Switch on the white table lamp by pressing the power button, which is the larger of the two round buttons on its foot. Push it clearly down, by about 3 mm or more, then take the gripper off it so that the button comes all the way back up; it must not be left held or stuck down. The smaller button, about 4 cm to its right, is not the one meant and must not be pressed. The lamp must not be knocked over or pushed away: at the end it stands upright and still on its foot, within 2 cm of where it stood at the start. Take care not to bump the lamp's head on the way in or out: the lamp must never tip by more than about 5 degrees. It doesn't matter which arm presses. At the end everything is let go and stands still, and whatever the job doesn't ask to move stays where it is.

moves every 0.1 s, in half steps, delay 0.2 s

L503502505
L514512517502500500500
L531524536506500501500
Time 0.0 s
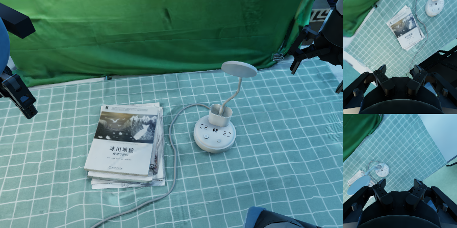C554 R578601344500600501582501443085 L429600327501600497582497443085

L549540554508500500500
L565554567511500502500
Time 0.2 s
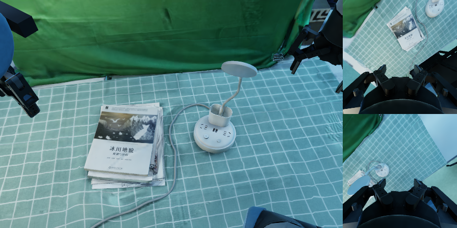C554 R578601344500600501582501443085 L431601329501600498582498444085

L581566576512500499500
L597576576514500499500
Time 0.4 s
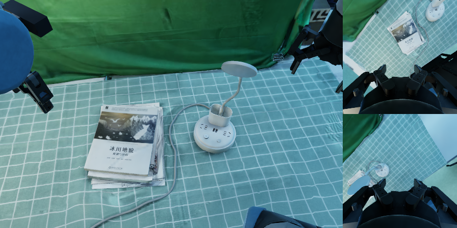C554 R578601344500600501582501443085 L435604334501600501583500444085

L612582575516500498500
L622590567516500496500
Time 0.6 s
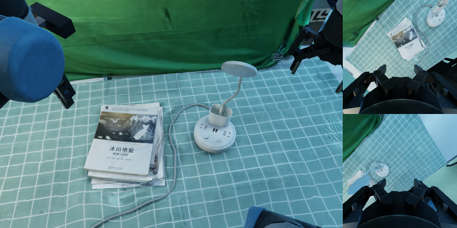C554 R578601344500600501582501443085 L443610342501600506583502444085

L630592558517500494500
L635596545517500492500
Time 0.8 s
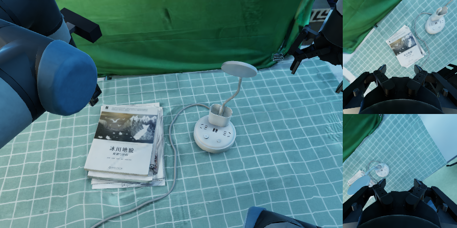C554 R578601344500600501582501443085 L454617349502599511583504444085

L638594530517500492500
L635592514514498491500
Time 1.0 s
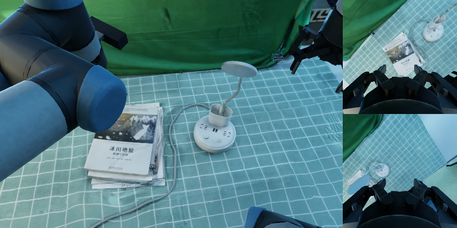C554 R578601344500600501582501443085 L466625354505598517583506444085

L628586502514498489500
L619582491511500487500
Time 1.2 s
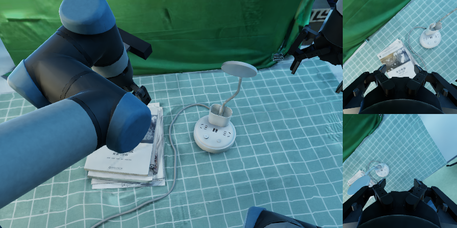C554 R578601344500600501582501443085 L478633357508597523583506445085

L607574482511500487500
L593566475509500488500
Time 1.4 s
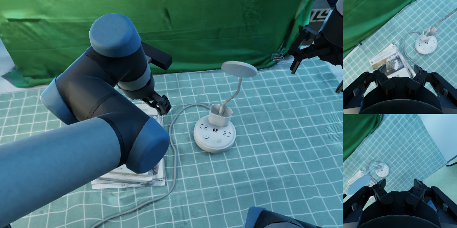C554 R578601344500600501582501443085 L490640358512596527584505446085

L576556472508500488500
L560546474504500491500
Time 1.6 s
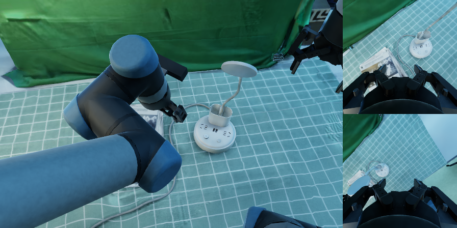C554 R578601344500600501582501443085 L500646356516594531584503446085

L542536478503500493500
L525524484
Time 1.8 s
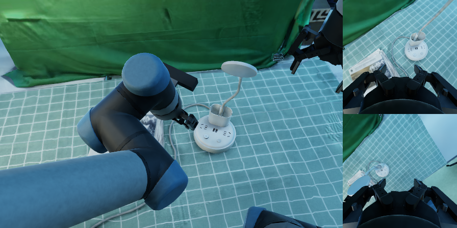C554 R578601344500600501582501443085 L507650354520592533584501446085

L508514490
L499508496
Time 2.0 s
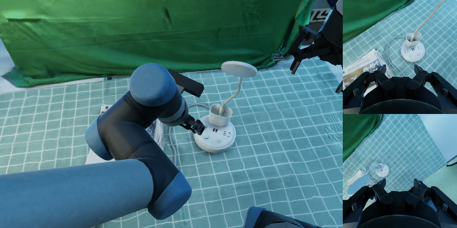C554 R578601344500600501582501443085 L511653353522591534584500446085

L497506497
L497506497
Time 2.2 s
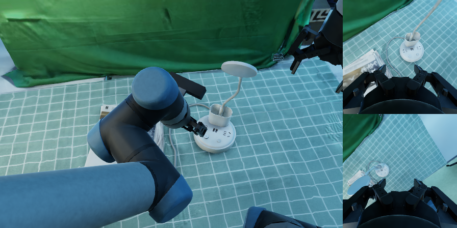C554 R578601344500600501582501443085 L512653352523591534584500446085

L497506497
L497506497
L498504498
hold
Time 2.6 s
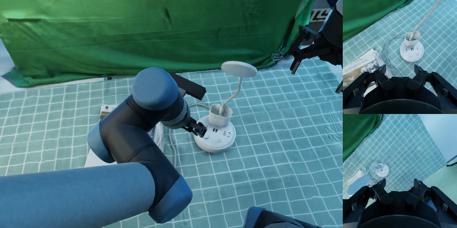C554 R578601344500600501582501443085 L512654352522591534584500446085

hold
L511510504502500500500
L543532517505500497500
L580562529509500494500
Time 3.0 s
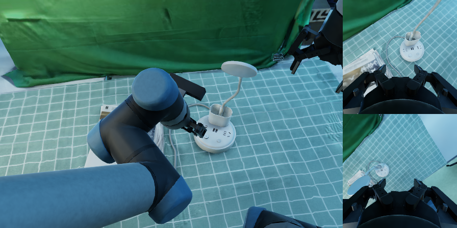C554 R578601344500600501582501443085 L512654352522591534584500446085

L600582533513502493500
L595582528513502493500
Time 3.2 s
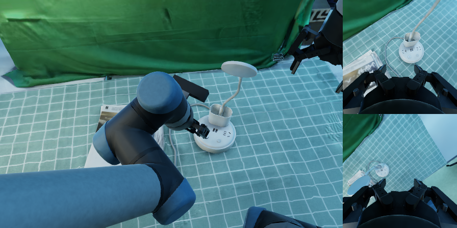C554 R578601344500600501582501443085 L516658354523590536584500446085

L568560517509500494500
L535528508503500495500
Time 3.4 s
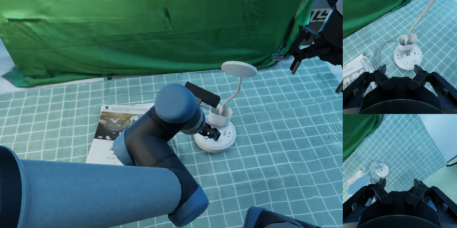C554 R578601344500600501582501443085 L525665356525588539584500445085

L511504502
L504496501
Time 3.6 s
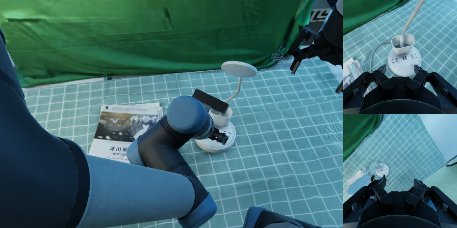C554 R578601344500600501582501443085 L530671358527587541584500445085

L502496502
L502496502
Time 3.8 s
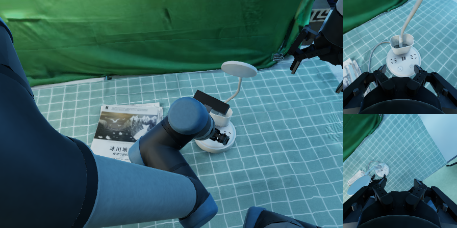C554 R578601344500600501582501443085 L531671358527587541583500445085

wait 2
L500500502502500500460
L500500502502500500460
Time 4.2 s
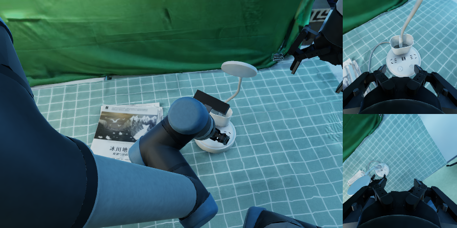C554 R578601344500600501582501443085 L531671358527587541583500445085

L498502500500500500460
L498504498500500500460
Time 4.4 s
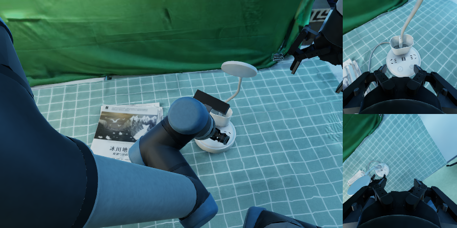C554 R578601344500600501582501443085 L531671358527587542584500445075

L498506498500500500460
L498506500500500500460
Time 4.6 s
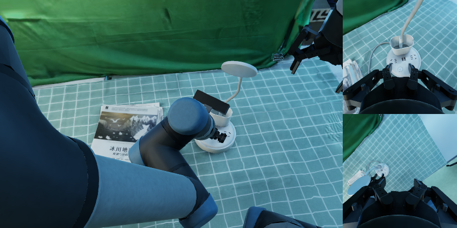C554 R578601344500600501582501443085 L531671358527587542584500445046

L498508500498500500474
L498508500500500500490
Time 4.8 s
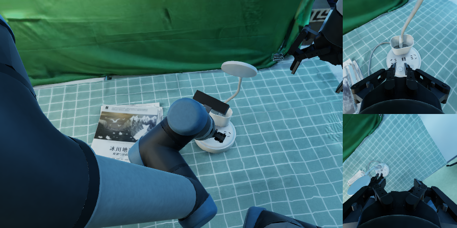C554 R578601344500600501582501443085 L531671358528586542584500445018

L498508500
L498508500
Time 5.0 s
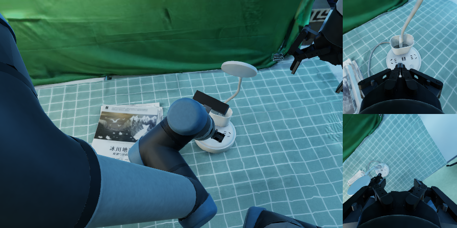C554 R578601344500600501582501443085 L531672358528587542584500445002

L498508498
L498510498
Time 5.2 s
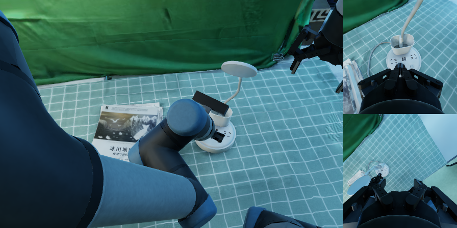C554 R578601344500600501582501443085 L531672358528586542584500445001

L498508498
L498508498
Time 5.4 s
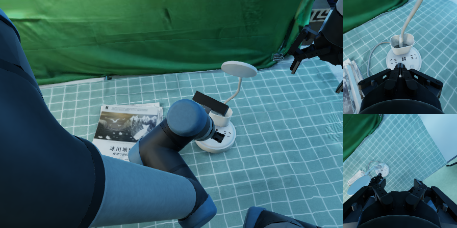C554 R578601344500600501582501443085 L531672358528586542584500445001

L498508498
L498510498
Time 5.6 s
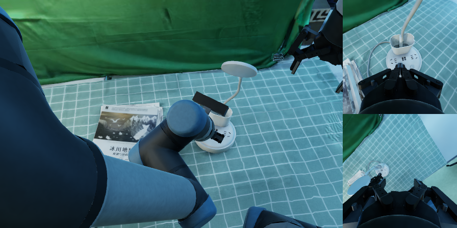C554 R578601344500600501582501443085 L531673358528586542584500445001

L498512498
L498510498
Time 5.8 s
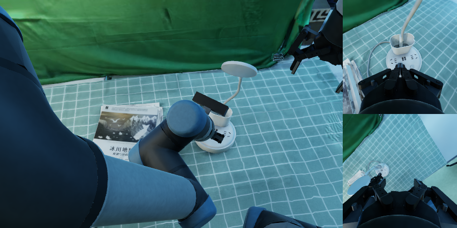C554 R578601344500600501582501443085 L531673358528586542584500445001

L498510498
L500500500
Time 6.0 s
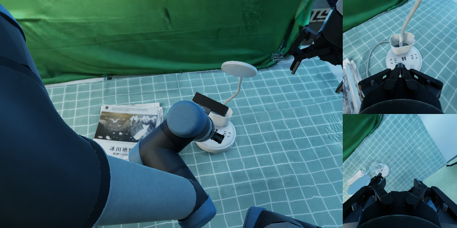C554 R578601344500600501582501443085 L531673358528586542584500445001

hold
hold
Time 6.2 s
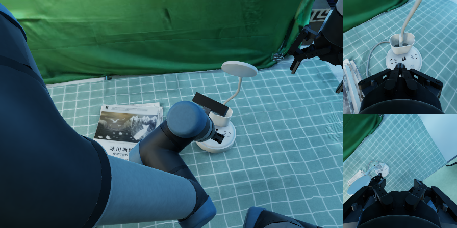C554 R578601344500600501582501443085 L531673358528586542584499445001

L498504498
L498504498
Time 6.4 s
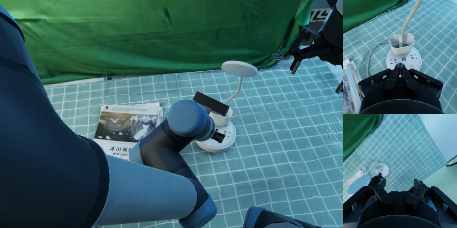C554 R578601344500600501582501443085 L532673359528586542584500445001

L497484497
L497464497
L487426480502500498540
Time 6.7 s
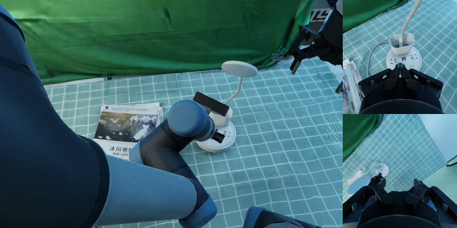C554 R578601344500600501582501443085 L531673358528586542584500445001

L478402466502500498540
L468388448502500498540
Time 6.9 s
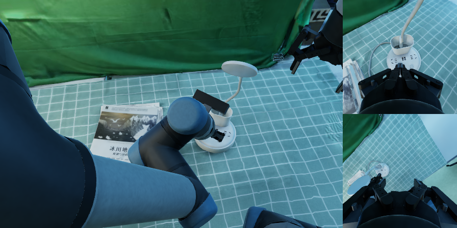C554 R578601344500600501582501443085 L531669358528587542584500445002

L465390444500500500540
L465402444500500500540
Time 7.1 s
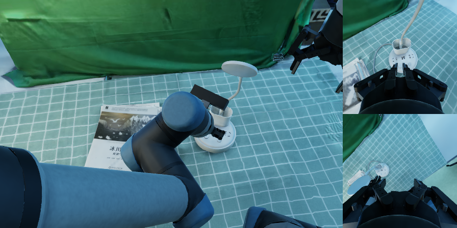C554 R578601344500600501582501443085 L528660354528586542584500445023

L468412450500500500540
L481450470500500500530
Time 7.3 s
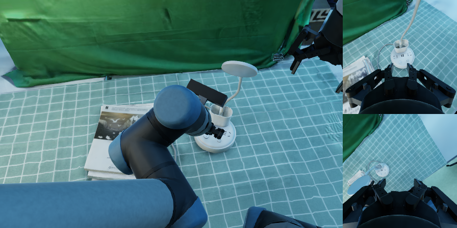C554 R578601344500600501582501443085 L525651349528586542583500445049

L493478487502500500517
hold
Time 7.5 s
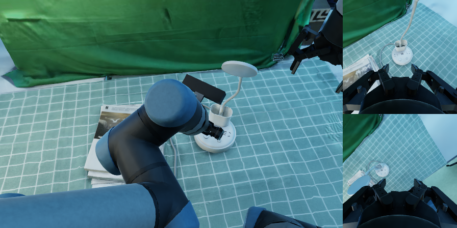C554 R578601344500600501582501443085 L523643345528586542583500445075

hold
hold
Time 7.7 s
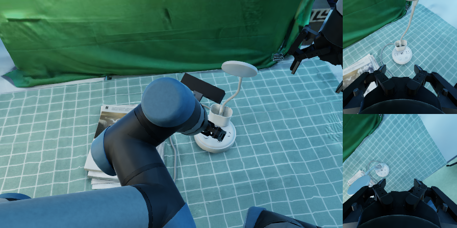C554 R578601344500600501582501443085 L522642344528586542583500445085

hold
hold
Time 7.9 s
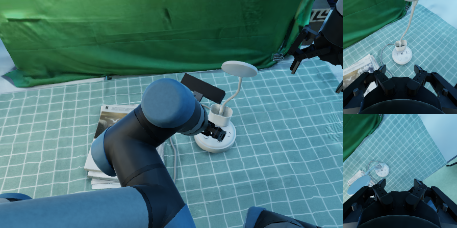C554 R578601344500600501582501443085 L522642344528586543583500445085

hold
hold
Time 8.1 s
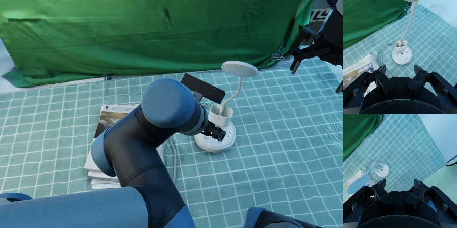C554 R578601344500600501582501443085 L522642344528586543583500445085

hold
hold
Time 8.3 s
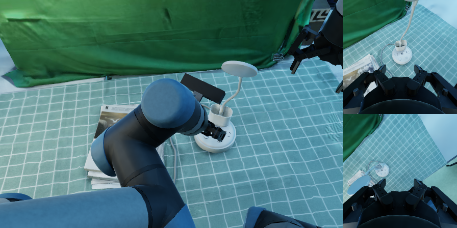C554 R578601344500600501582501443085 L522642344528586543583500445085

hold
hold
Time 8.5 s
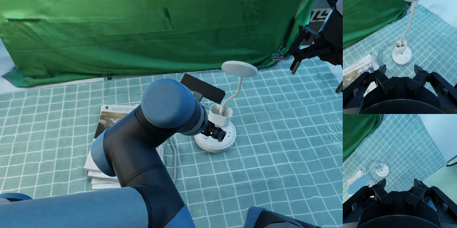C554 R578601344500600501582501443085 L522642344528586543583500445085

hold
hold
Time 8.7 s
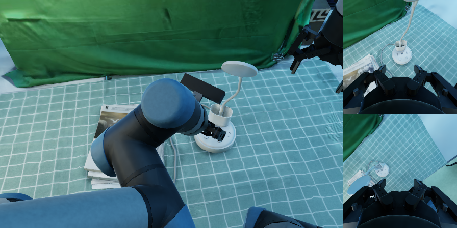C554 R578601344500600501582501443085 L522642344528586543583500445085

hold
hold
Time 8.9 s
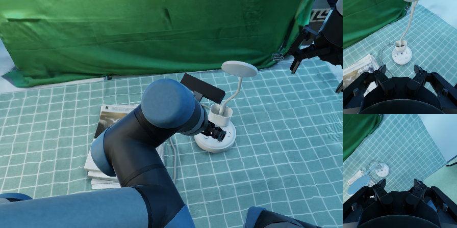C554 R578601344500600501582501443085 L522642344528586543583500445085

done
